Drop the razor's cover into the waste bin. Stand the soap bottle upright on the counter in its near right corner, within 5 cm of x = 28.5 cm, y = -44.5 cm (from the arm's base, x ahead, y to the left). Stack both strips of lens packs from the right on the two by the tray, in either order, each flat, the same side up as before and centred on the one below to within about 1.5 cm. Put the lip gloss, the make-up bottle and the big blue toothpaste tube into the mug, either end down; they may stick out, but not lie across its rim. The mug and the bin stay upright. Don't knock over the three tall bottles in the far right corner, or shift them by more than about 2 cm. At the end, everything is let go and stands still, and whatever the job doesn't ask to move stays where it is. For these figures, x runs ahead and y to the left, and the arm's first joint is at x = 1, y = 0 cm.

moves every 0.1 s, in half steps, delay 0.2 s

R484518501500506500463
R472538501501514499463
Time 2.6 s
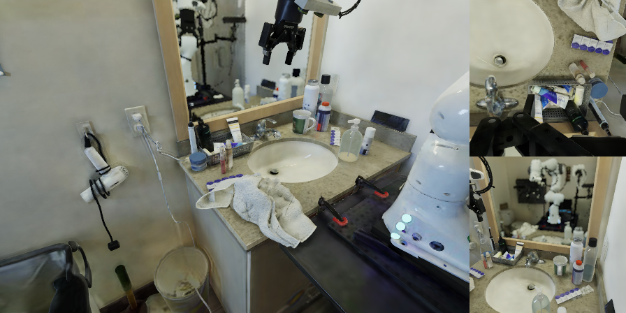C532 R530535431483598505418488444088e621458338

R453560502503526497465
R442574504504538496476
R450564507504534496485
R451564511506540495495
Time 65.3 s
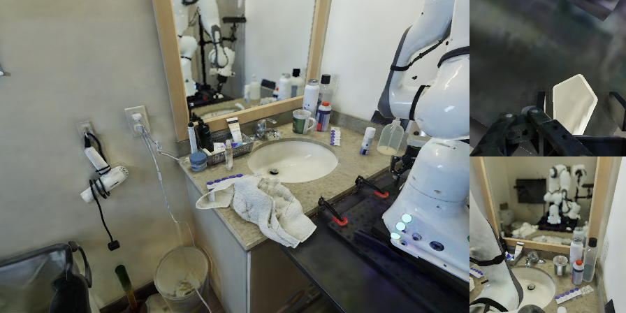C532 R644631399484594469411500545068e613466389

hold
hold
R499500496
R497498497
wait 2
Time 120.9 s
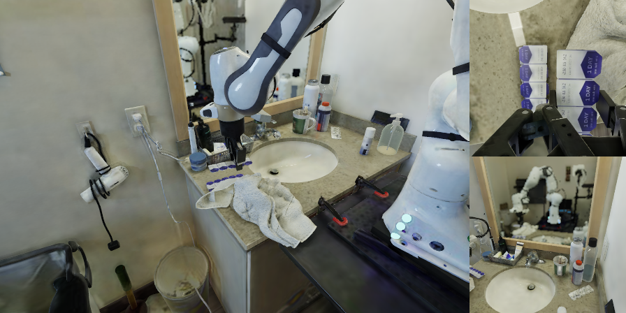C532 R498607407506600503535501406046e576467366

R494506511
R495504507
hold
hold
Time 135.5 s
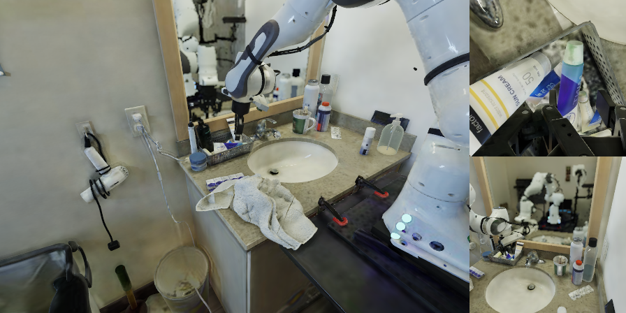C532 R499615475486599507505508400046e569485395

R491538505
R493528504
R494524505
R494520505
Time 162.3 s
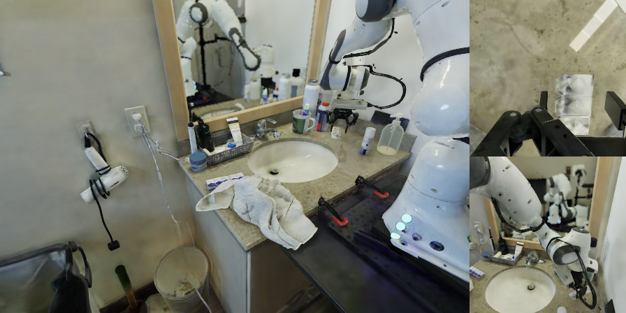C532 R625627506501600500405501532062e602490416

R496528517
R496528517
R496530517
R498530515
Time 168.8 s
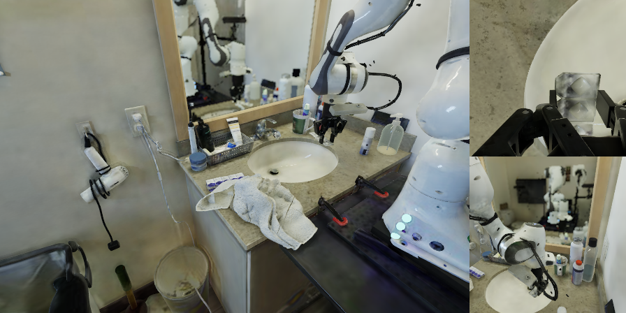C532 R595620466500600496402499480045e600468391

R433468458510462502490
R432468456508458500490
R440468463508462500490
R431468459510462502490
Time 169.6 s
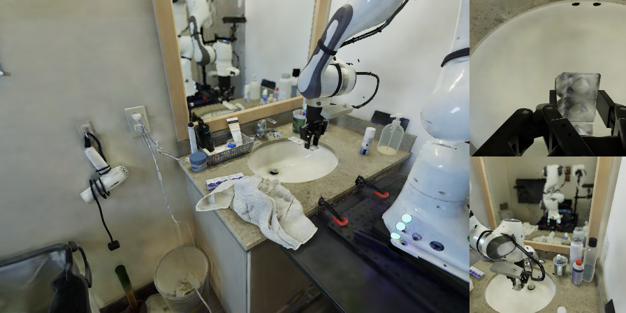C532 R574617453500600496416498445045e598465383

R438470464508462503490
R433470461508462503490
R431470459508458503490
R440470463508464503490
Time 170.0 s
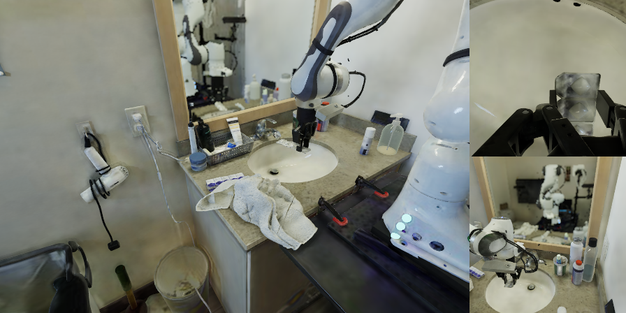C532 R564616447500600496428497430045e596464380

R434470459508462503490
R430470458508458503490
R441470464507462502490
R436470461507460502490
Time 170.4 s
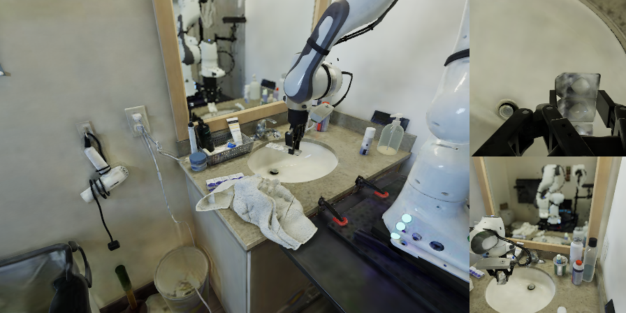C532 R555615442500600496440497420045e595463378

R431470459507458502490
R440470465507464502490
R433468464507462502490
R429468462507458502490
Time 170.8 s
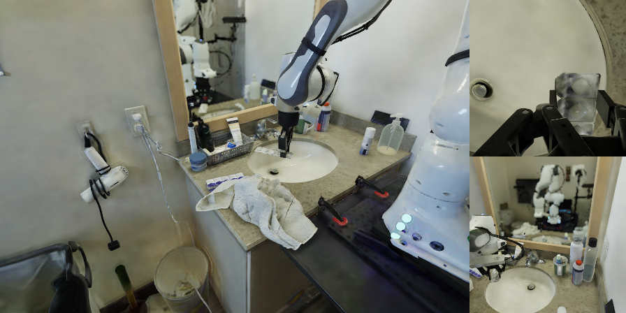C532 R543614434499600497459497409045e593463376

R435468469506462500490
R433468466506462500490
R428470465506460500490
R437472471506464500490
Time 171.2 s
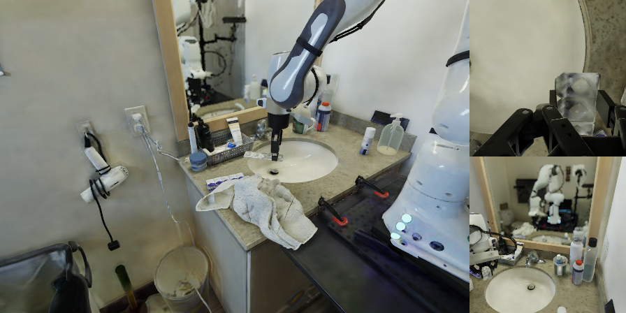C532 R533613428499600498477497403045e591463374

R430474466504460502490
R424476466503458500490
R432480472503462500490
R429482472504462499490
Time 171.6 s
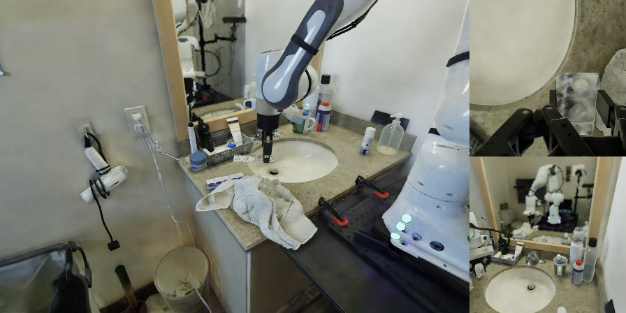C532 R523610422499600498496498400045e589463372

R432486475504464499490
R435486475504466499490
R447488483503474500490
R454488487504478502490
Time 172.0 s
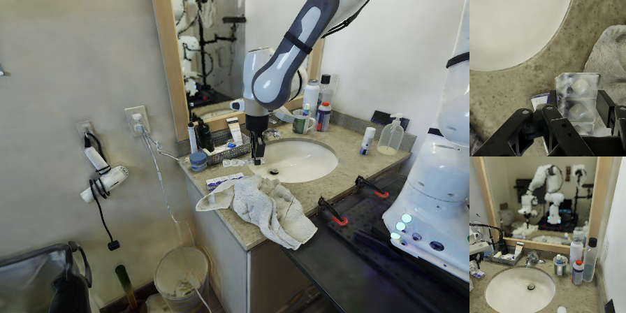C532 R514609416499600498514498401045e587464372

R461490492504480502490
R465490494504482499490
R468488494504484499490
R469488495504486499490
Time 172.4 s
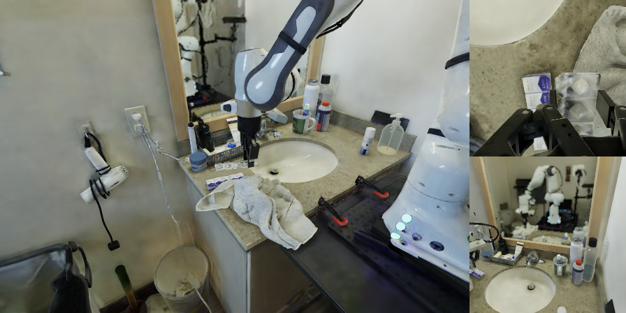C532 R508608412499600497524498403045e585464372

R472488496506486500490
R473488497506486500490
R475488496506486500490
R477490499503490500490
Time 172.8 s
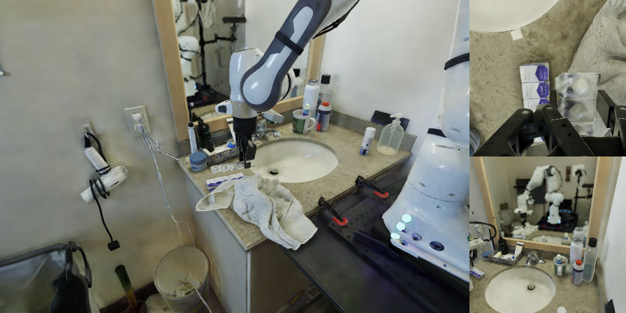C532 R505608411499600498530498405045e583465372

R482490500503492500490
R486490505503494500490
R488490505
R488490505
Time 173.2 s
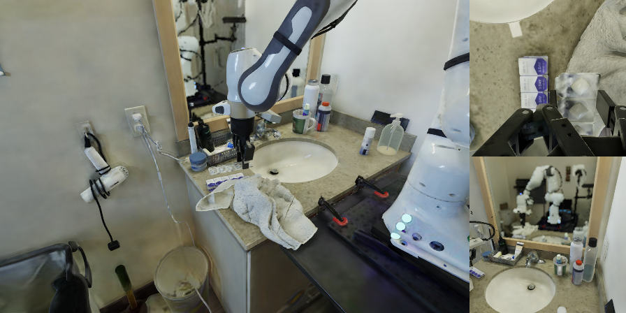C532 R503608410499600498533498406045e583465372

R490490504
R490488504
R490488504
R490488504
R490488504
R490488504
R493490504
R496492504
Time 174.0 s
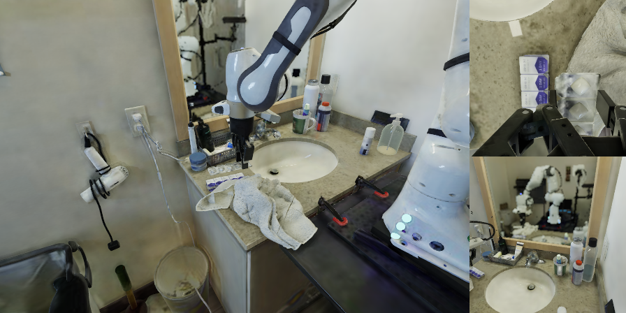C532 R503608410499600498534498406045e582465372

R500496503
R501496501
R503498503
R503498503
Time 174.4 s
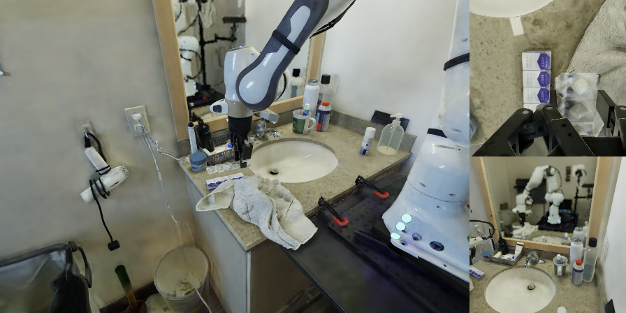C532 R501607410499600498535499406045e582465372

R503498503
R503498503
R503498503
R501498501
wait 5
R496510517
R490522531
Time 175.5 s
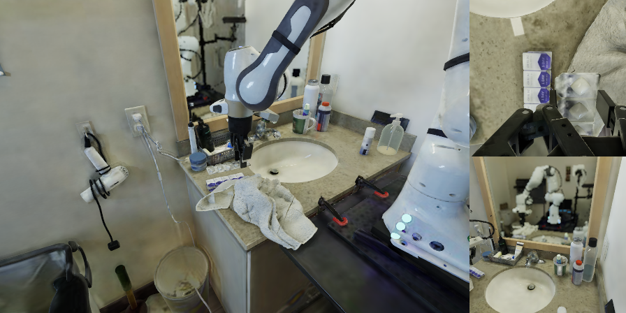C532 R502607410499600499536499407045e582465372

R482542549
R474562561
R473564554
R474572542
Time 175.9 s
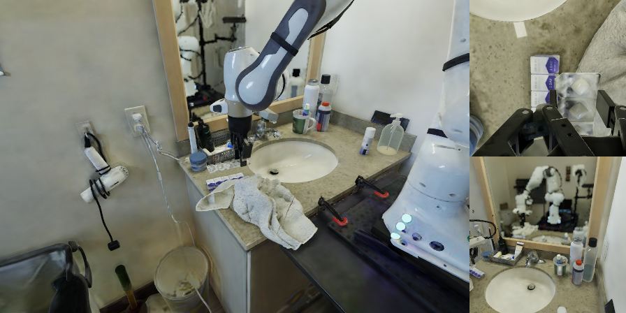C532 R501608414499600500535500406045e581467374

R476574530
R478564520
R482558513
R485550510
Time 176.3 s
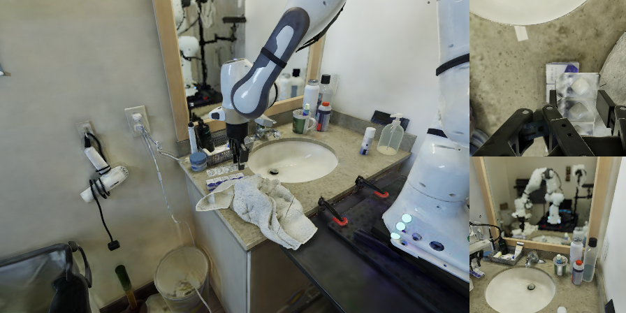C532 R500617420501600499535499406045e575472380

R485544508
R487532506
R488528505
R488526505503502506490
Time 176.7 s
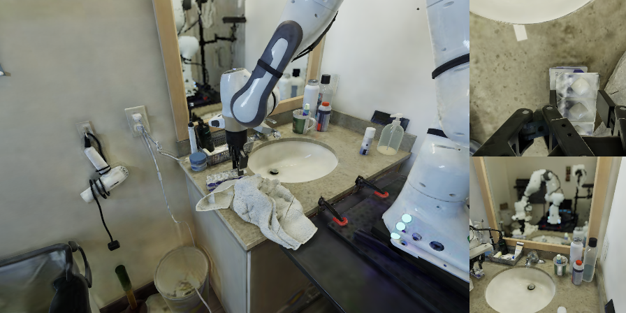C532 R499623421501600498535498406045e572475383

R488528505503502506490
R490530504
R490532504
R489526502
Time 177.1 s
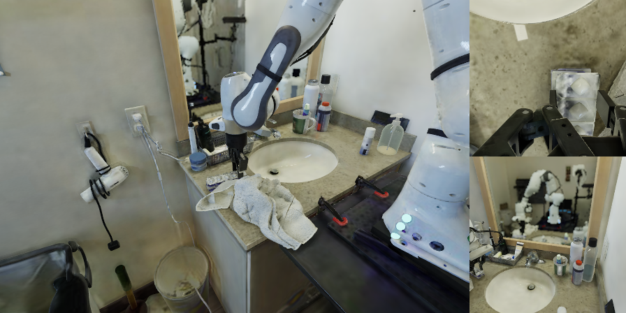C532 R499626421501600499535498406045e570477384

R487520504
R487514504
R487512504
R489510502
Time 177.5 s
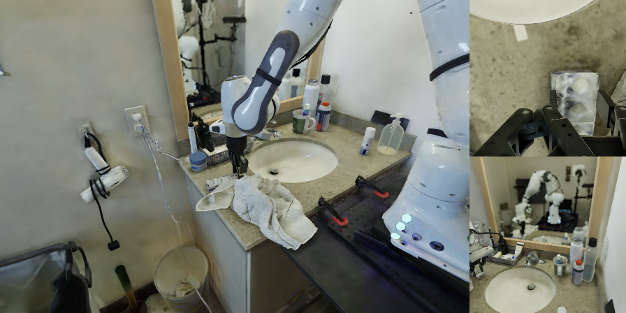C532 R499628421501600499535498406045e569478385

R489510502
R491510502
R491510502
R491510502
R491510502
R491510502
R493510501
R496508501
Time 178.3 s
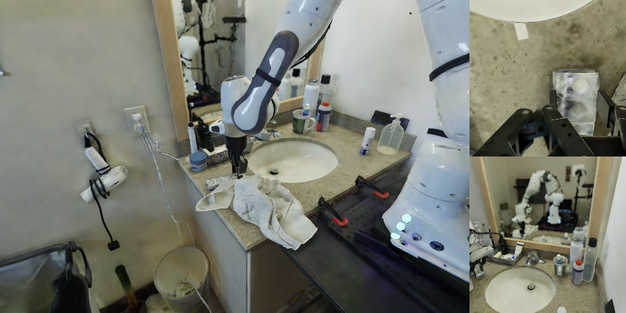C532 R499628421500600499535499406045e569478385

R497506500
hold
hold
hold
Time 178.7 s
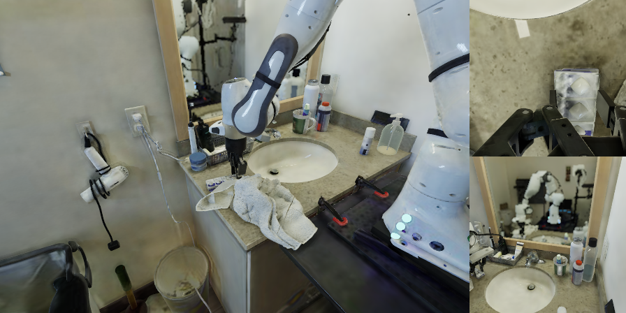C532 R498629421499600499535500406045e568479386

R500498500500500500514
R500498500500500500511
R500498500500500500511
hold
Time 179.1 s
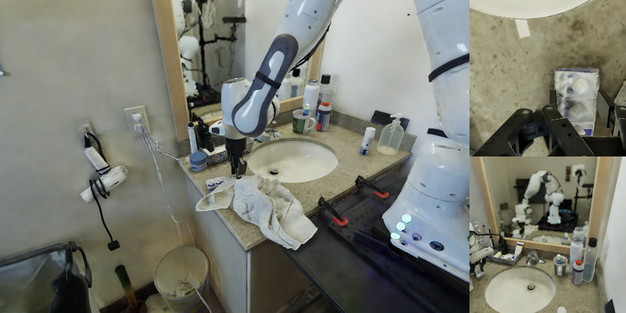C532 R498629421499600499535500406049e568479386

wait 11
R500480500
R501462499
R503426500
R507396496
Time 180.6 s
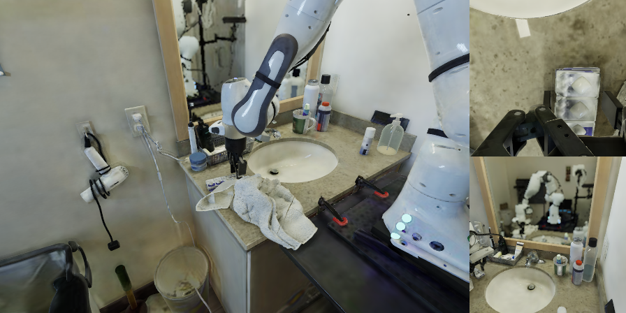C532 R497629422498600500535500406056e569479386

R513370494
R516354491
R519364486
R521380481495500497500
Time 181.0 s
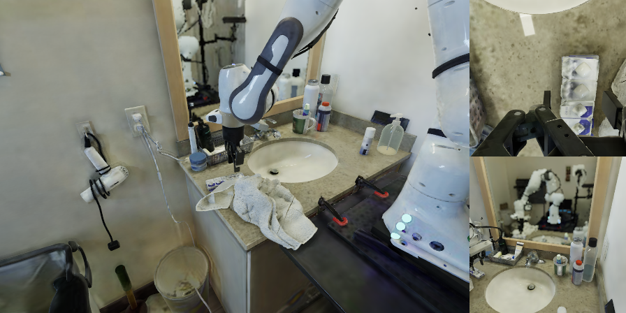C532 R495617423498600502535502406056e574474382

R522422480493498498500
R522460480493498498500
R522488480492498500500
R520500480492498500500
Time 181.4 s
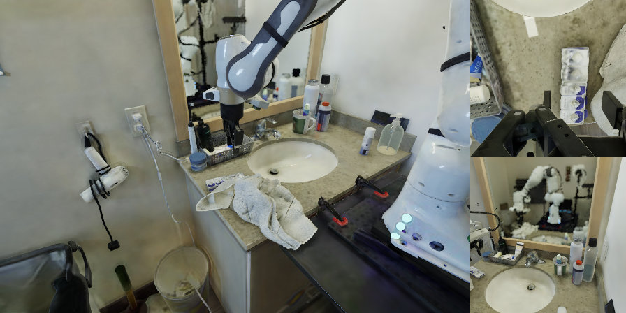C532 R495600424498600503534503406056e581467376

R518502481492498500500
R514498482492496500500
R511496482492496500500
R509496484492498500500
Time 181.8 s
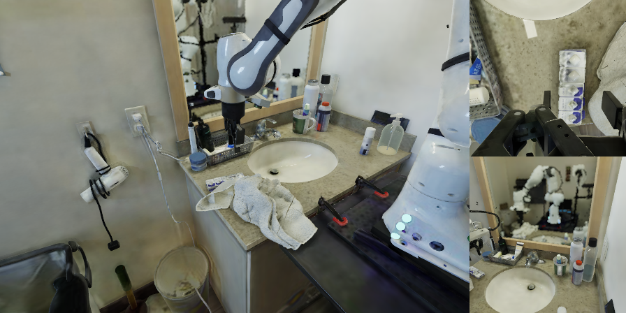C532 R497600423499600503533503406056e582466375

R509496484492498500500
R511496485493498498500
R511496485493498498500
R511496485493498498500
R511496485494498500500
R511496485494498500500
R509496486494498500500
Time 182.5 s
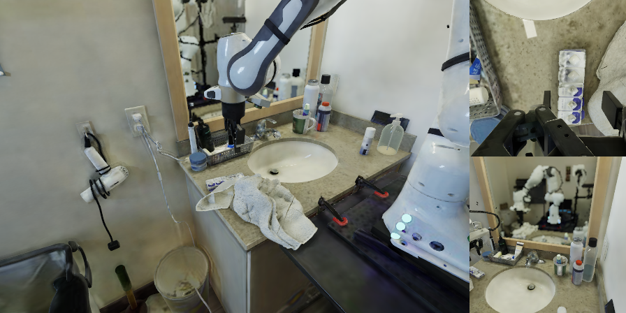C532 R497600423499600502534502406056e582466375

R509496486494498500500
R511496488494498500500
R511496488494498500500
R511496488494498500500
R511496488494498500500
R508496488494498500500
R508494491
R506494495
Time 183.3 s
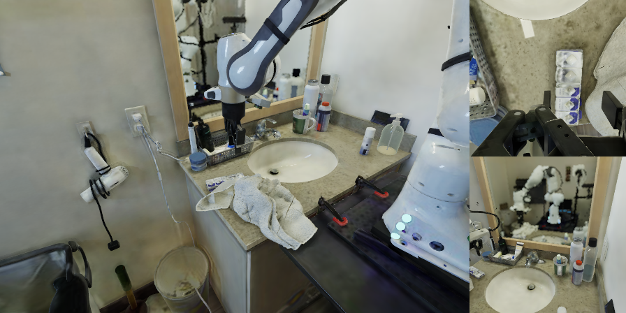C532 R497600423499600501534501406056e582466375

R506494495
R504496496
R504496496
R504496496
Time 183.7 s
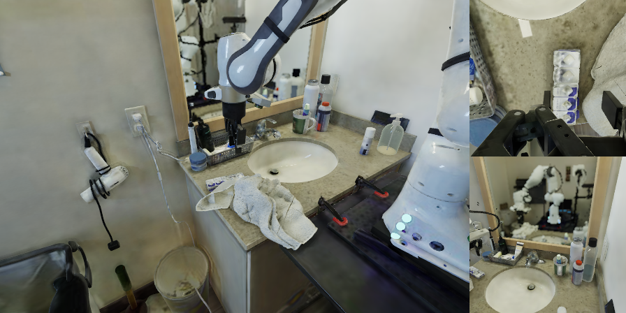C532 R497600422499600500534500406056e582466375

R504496496
R504496496
R504496496
R503498497
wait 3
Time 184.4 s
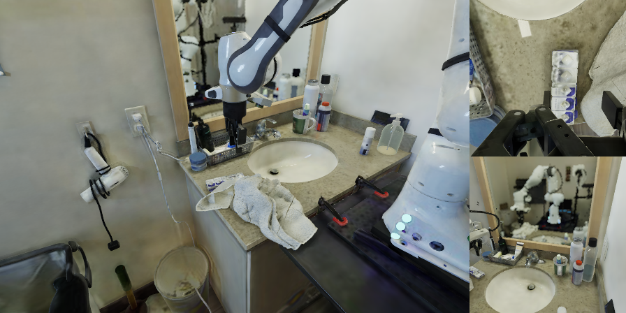C532 R498599421499600499535500406056e583466374

hold
hold
hold
hold
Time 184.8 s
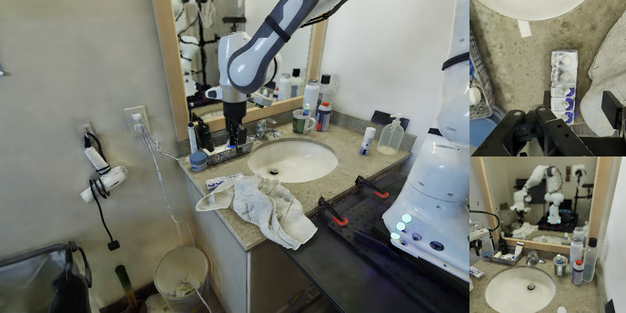C532 R498599421499600499535500406056e583466374

done
